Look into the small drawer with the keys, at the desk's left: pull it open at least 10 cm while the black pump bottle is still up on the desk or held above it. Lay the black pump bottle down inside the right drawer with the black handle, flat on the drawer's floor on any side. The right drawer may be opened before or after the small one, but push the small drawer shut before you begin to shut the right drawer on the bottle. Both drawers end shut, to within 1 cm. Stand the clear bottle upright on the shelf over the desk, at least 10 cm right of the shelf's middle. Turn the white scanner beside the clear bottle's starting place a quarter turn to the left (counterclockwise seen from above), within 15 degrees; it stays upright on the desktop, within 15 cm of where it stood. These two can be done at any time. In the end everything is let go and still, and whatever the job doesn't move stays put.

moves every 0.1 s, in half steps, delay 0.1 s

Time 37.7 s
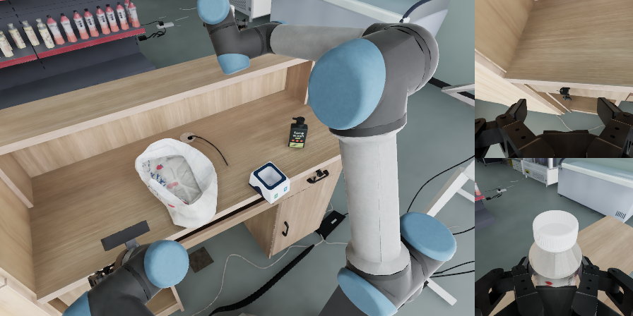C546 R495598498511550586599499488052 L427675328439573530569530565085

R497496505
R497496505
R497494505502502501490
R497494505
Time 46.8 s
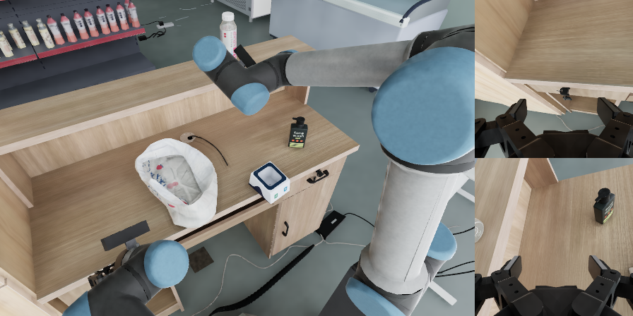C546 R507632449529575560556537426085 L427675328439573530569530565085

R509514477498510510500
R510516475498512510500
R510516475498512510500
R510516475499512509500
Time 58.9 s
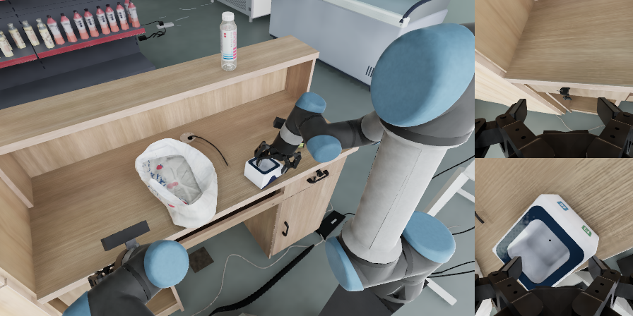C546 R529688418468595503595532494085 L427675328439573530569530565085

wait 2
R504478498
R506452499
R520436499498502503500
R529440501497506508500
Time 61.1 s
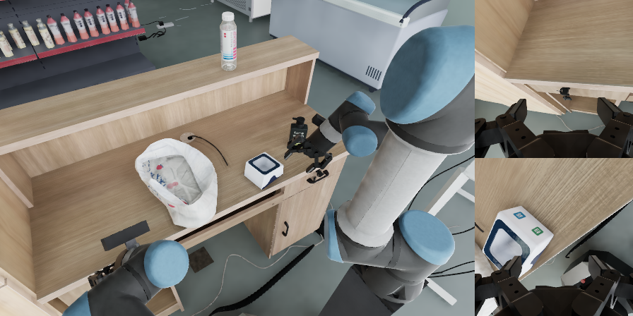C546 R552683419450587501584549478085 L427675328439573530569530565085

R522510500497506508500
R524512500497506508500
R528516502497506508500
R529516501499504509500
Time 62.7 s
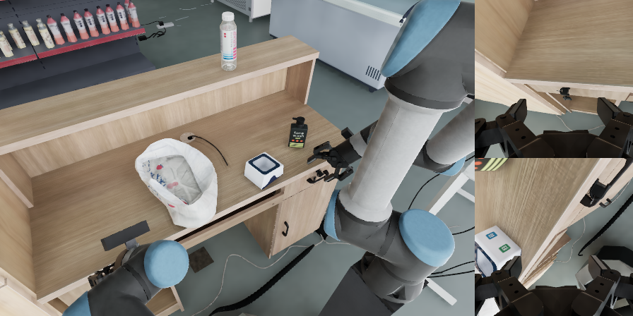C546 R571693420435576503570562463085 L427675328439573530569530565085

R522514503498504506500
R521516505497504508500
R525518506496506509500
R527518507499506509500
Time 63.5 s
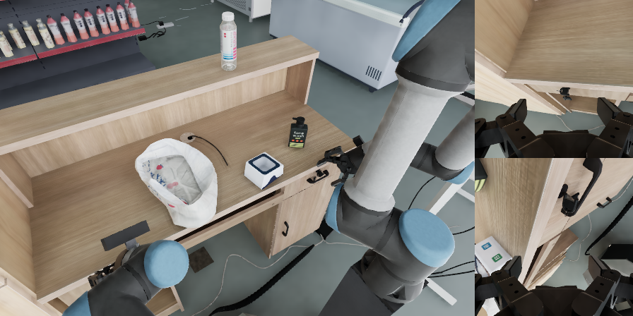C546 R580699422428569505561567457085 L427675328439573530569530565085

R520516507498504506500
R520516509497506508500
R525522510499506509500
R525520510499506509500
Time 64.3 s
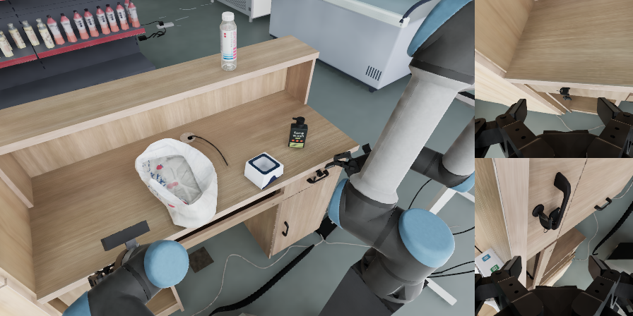C546 R587706424422563508552570451085 L427675328439573530569530565085

R516518509498504506500
R515520510498506506500
R518524513497506508500
R518524513498506506500
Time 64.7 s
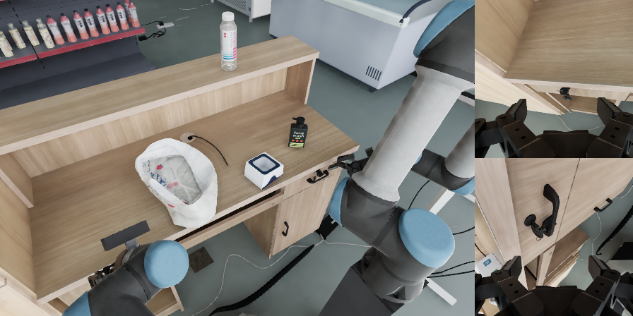C546 R591710425420559509546572448085 L427675328439573530569530565085

R516522511498504506500
R515520510498504506500
R513516509498504506500
R510514510499504504500
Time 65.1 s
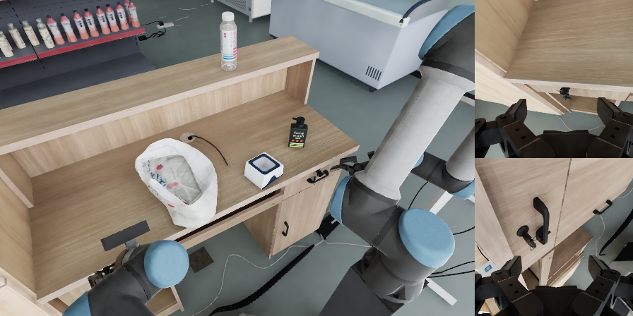C546 R594713427418556510542572445085 L427675328439573530569530565085

R509514509498504503500
R509512509
R508508506
R505508506500502503500
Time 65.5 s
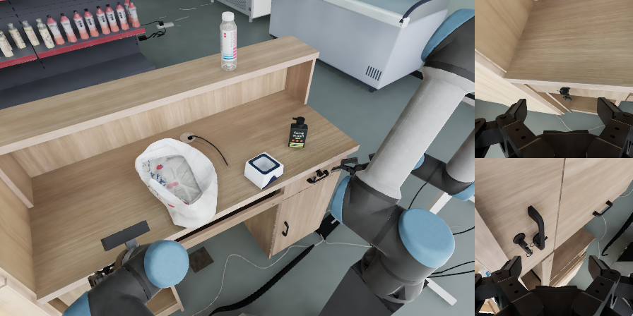C546 R595716428417554511540572444085 L427675328439573530569530565085

R504508505
R503510507499502504500
R504508505
R504510505
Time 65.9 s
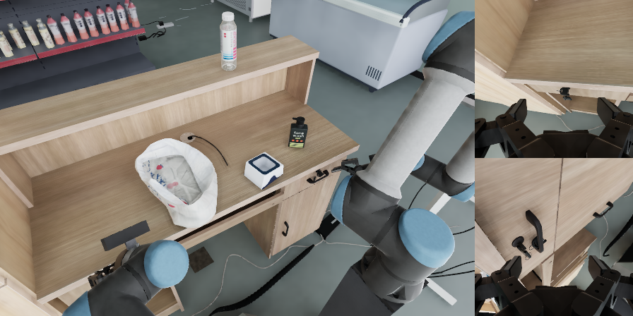C546 R596717429416553512538573443085 L427675328439573530569530565085

R504508505499502502500
R504508505
R503506507
R504506505
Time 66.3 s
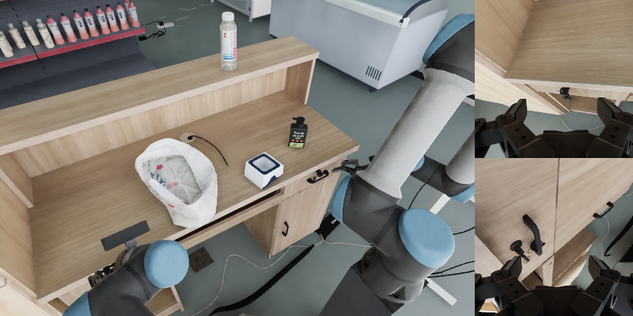C546 R596718429416552512537573442085 L427675328439573530569530565085

R502506504499502502500
R502506504
R502504504
R504504505
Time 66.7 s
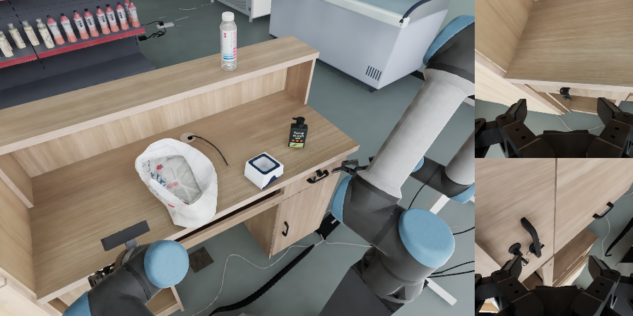C546 R596720430415552512536573442085 L427675328439573530569530565085

R502504504
R501506506499502502500
R501506506
R501506506
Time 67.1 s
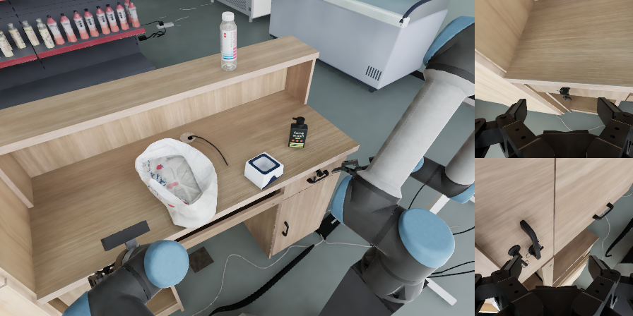C546 R597720431415551513535573441085 L427675328439573530569530565085

R502504504
R500504503
hold
hold
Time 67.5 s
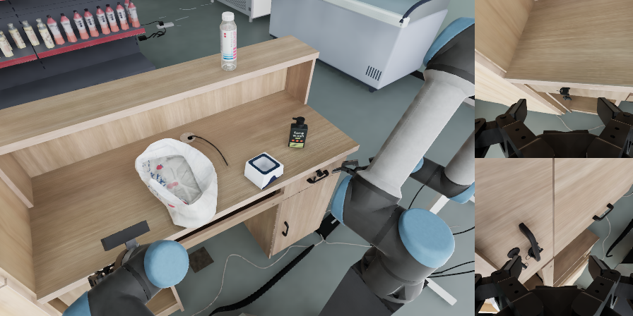C546 R597721431415551513535573441085 L427675328439573530569530565085

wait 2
R491508503
R482516505
R475520504
R476518503
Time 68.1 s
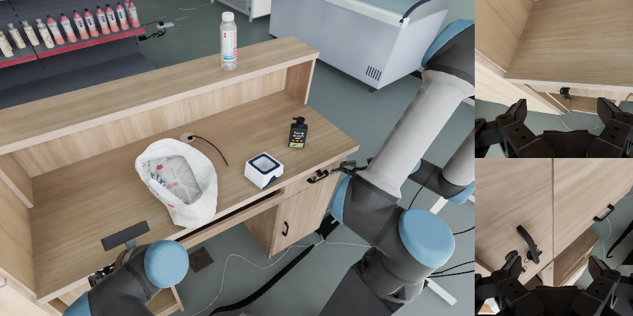C546 R596722432415551513535573441085 L427675328439573530569530565085

R473518501
R472518502
R474516502
R473514503
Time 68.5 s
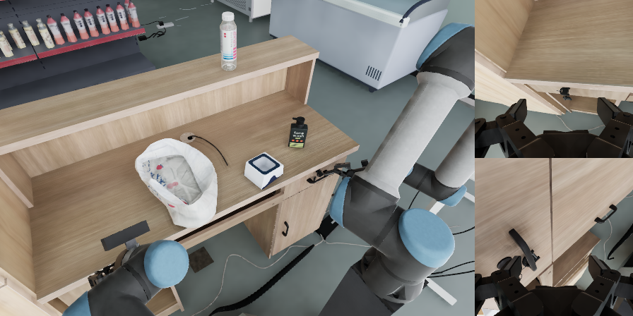C546 R591726432415551513535573441085 L427675328439573530569530565085

R472514502
R479510502
R497504491
R508500481
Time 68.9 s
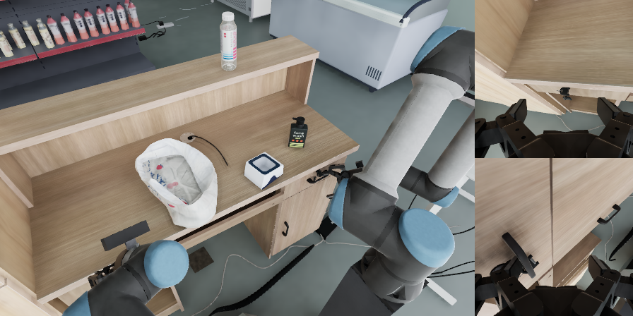C546 R587728433415551513535573441085 L427675328439573530569530565085

R514500473
R515500471
R517500468
R517498468
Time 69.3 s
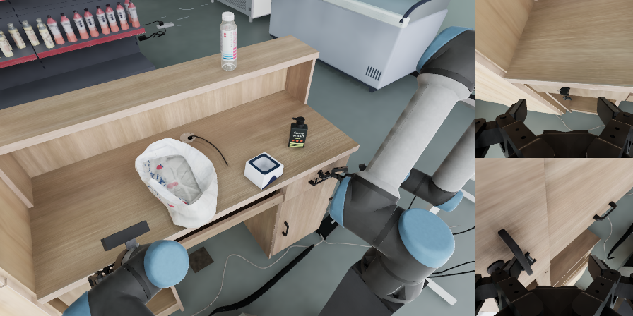C546 R589728429415551513534573441085 L427675328439573530569530565085

R519498469
R516498474
R516500474
R517500473
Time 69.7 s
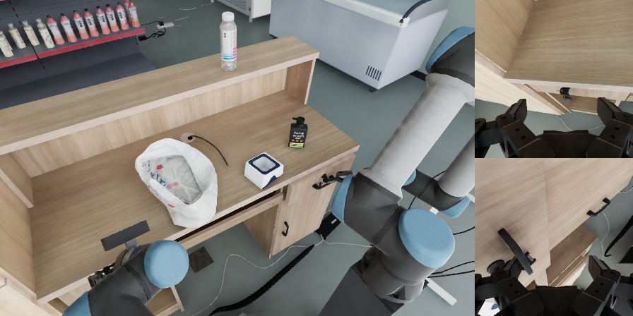C546 R592728424415551513534573441085 L427675328439573530569530565085

R519500469
R519498469
R519498469
R519498469
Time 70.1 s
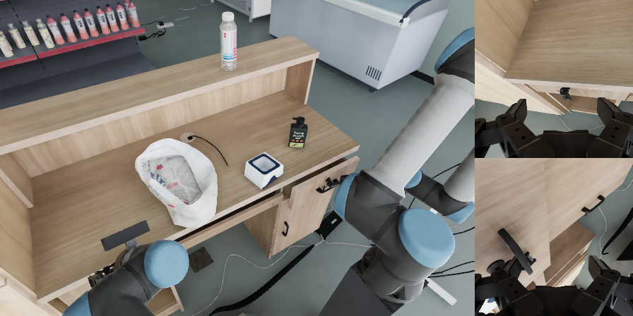C546 R595728419415551513534573441085 L427675328439573530569530565085

R519500469
R512500479
R512500479
R516498477
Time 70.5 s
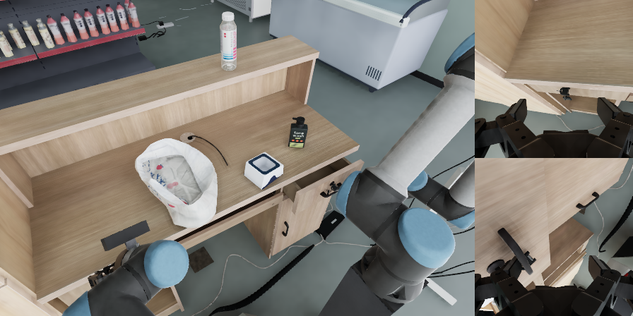C546 R597728414415551513534573441085 L427675328439573530569530565085

R519498469
R519500469
R519500469
R519500469
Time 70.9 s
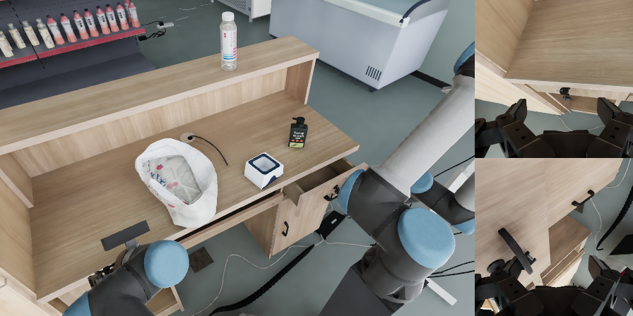C546 R600728410415551513534573441085 L427675328439573530569530565085

R519500469
R512500479
R513500478
R516498477
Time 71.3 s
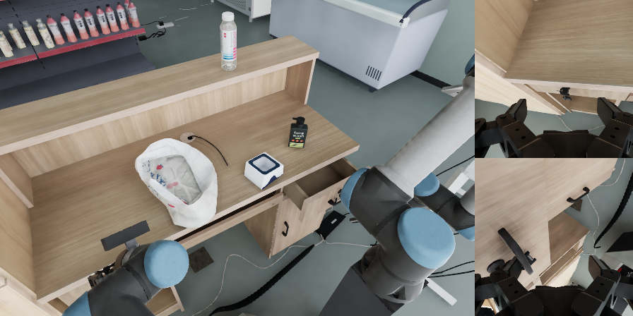C546 R602728405415551513534573441085 L427675328439573530569530565085

R519498469
R519498469
R519500469
R519500469
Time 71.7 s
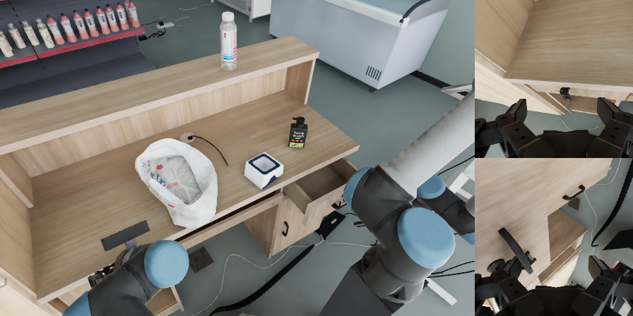C546 R605728401415551513534573441085 L427675328439573530569530565085

R519500469
R513500478
R513500478
R514500476
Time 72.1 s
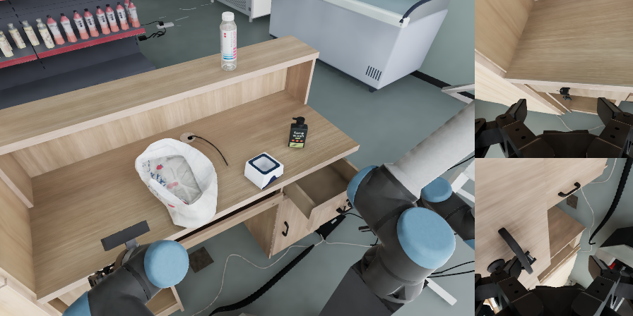C546 R608728396415551513534573441085 L427675328439573530569530565085

R518498471
R518498471
R516500474
R514500476
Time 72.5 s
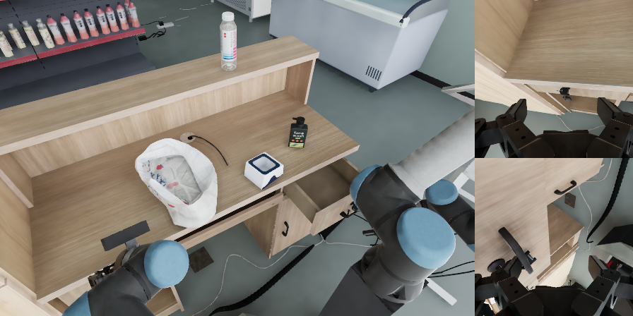C546 R611728391415551513534573441085 L427675328439573530569530565085

R512500479
R514500480
R511500484
R509500487
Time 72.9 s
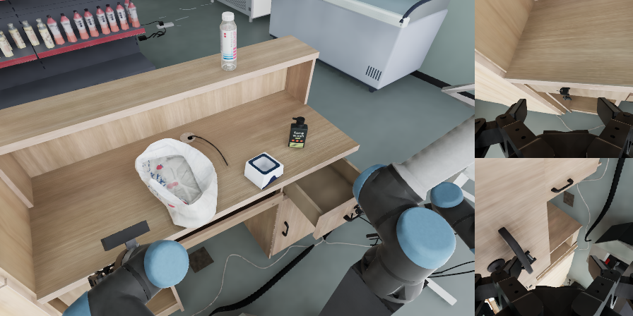C546 R613728388415551513534573441085 L427675328439573530569530565085

R508500489
R509500487
R509500487
R509500487
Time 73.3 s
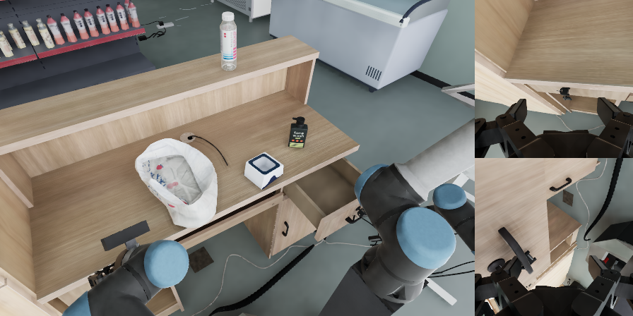C546 R614728386415551513534573441085 L427675328439573530569530565085

R508500489
R508500489
R507500490
R506500492
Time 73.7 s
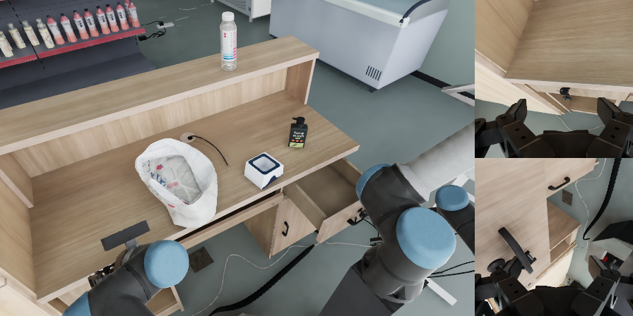C546 R615728384415551513534573441085 L427675328439573530569530565085

R506500492
R506500492
R506500492
R506500495
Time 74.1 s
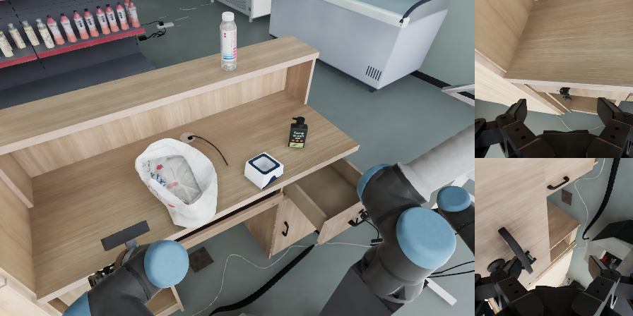C546 R615728383415551513534573441085 L427675328439573530569530565085

R506500495
R505498493
R506500492
R506500492
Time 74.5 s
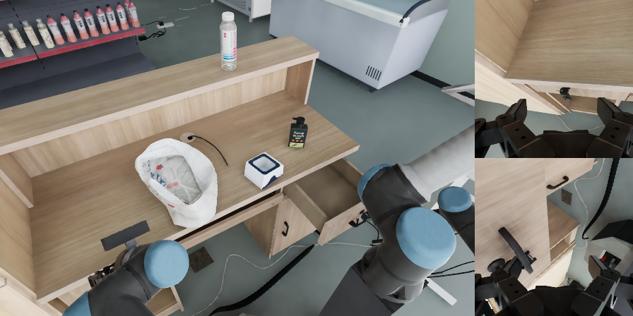C546 R616728382415551513534573441085 L427675328439573530569530565085

R507500493
R506500495
R506500495
R505500496
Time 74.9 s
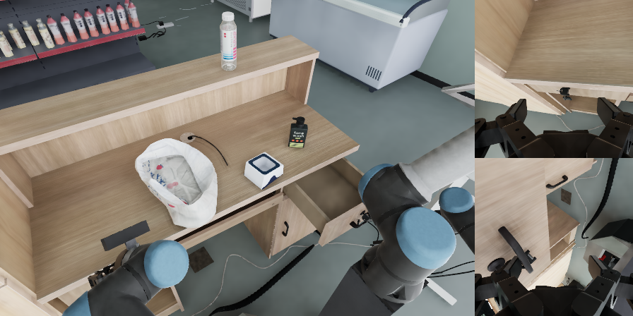C546 R616728382415551513534573441085 L427675328439573530569530565085

R505500496
R504500498
R504500498
R504500498
R504500498
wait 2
R522488496
R542474493
R556452497505500493500
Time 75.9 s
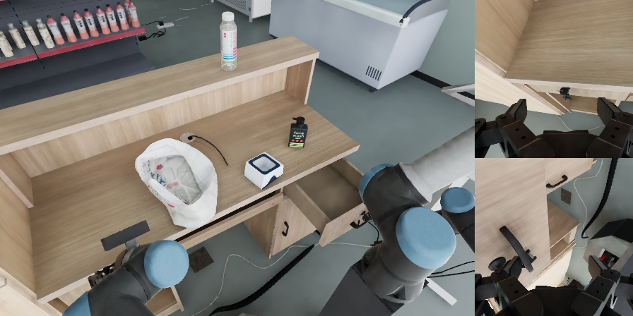C546 R618727381415551513534573441085 L427675328439573530569530565085

R554440503508498486500
R525418527514498473500
R498404545518496464500
R465400564521496459500
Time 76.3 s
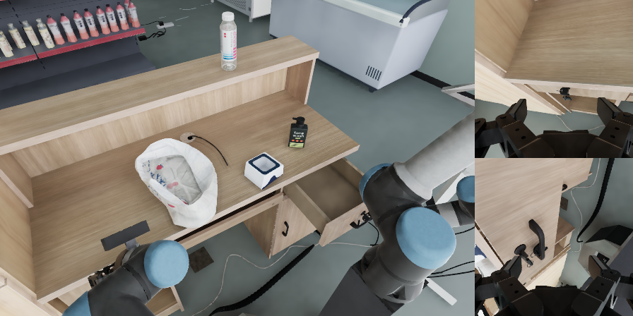C546 R625715383420558515542572445085 L427675328439573530569530565085

R456406570520494460500
R443414578519494462500
R438418581518494464500
R432428584518496464500
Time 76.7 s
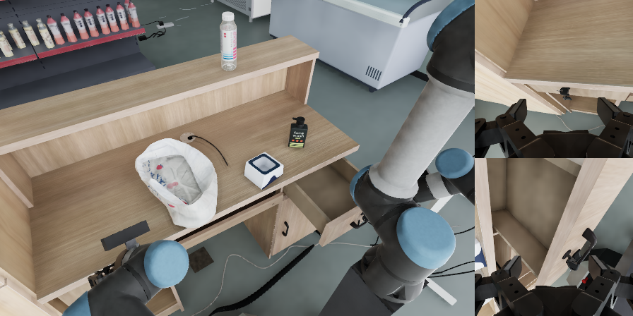C546 R617698396436574521561566456085 L427675328439573530569530565085

R429432585518496464500
R447454563514496473500
R463472540510496482500
R480488522507498490500
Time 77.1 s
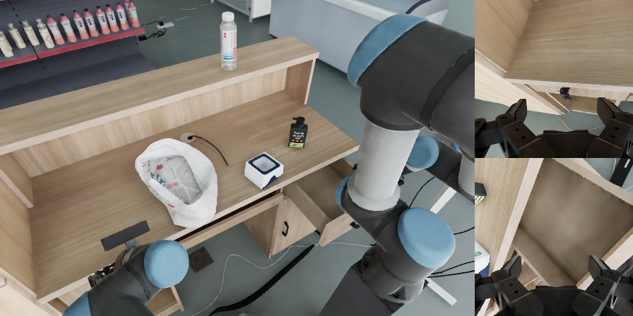C546 R607688409450582527574557463085 L427675328439573530569530565085

R478486521507500490500
R480486522506500492500
R478486521504500491500
R480488522504498491500
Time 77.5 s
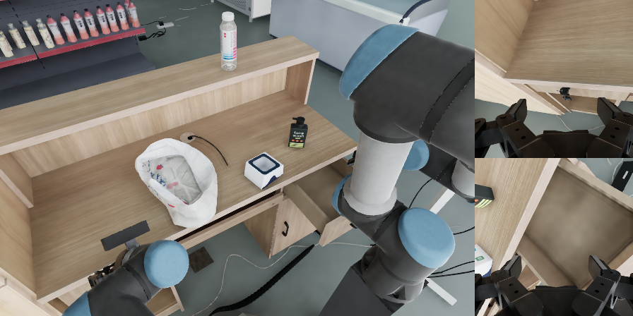C546 R603685414456584531577553466085 L427675328439573530569530565085

R481488521505498489500
R481488521507498490500
R478488521507500490500
R478490521507500490500
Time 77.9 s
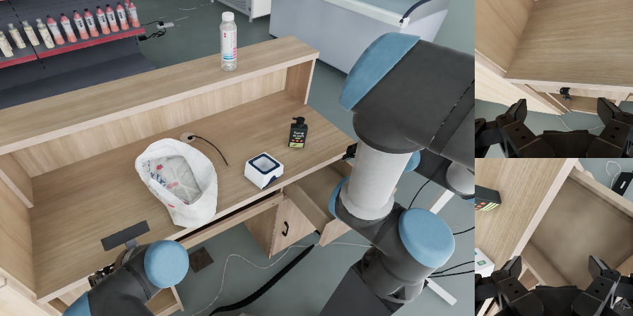C546 R599683418461586533581549468085 L427675328439573530569530565085

R477490523507500490500
R478490521507498490500
R476490520507498490500
R476492520505498489500
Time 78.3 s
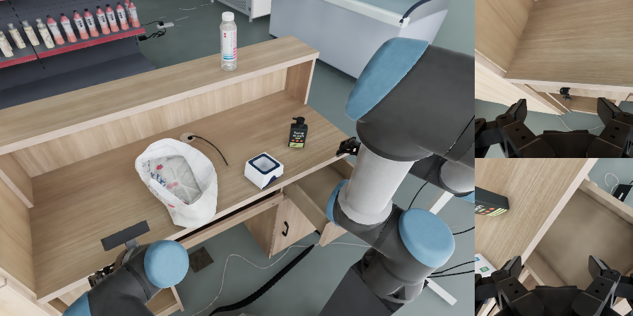C546 R595681422466586537584546471085 L427675328439573530569530565085

R481494516504500491500
R481494516506500492500
R481494516509500491500
R476494520510500490500
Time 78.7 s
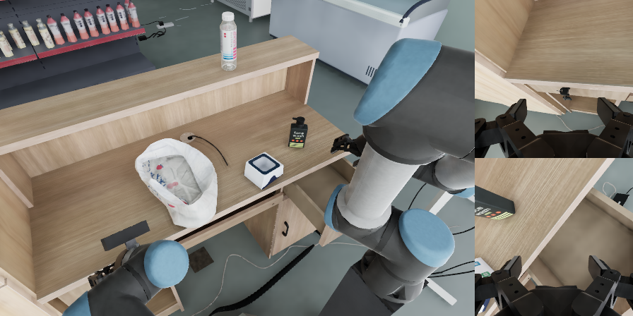C546 R592680425470587539586542472085 L427675328439573530569530565085

R475494519508500489500
R475492519508500489500
R475492519508498489500
R482494515506498492500
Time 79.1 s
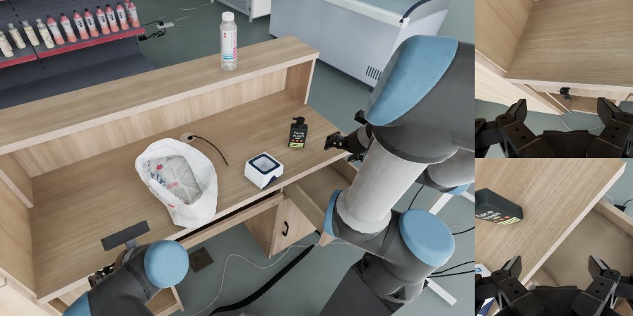C546 R587678429477586545589537475085 L427675328439573530569530565085

R481496513507500490500
R480496515510500490500
R473494518512500486500
R473494518511500488500
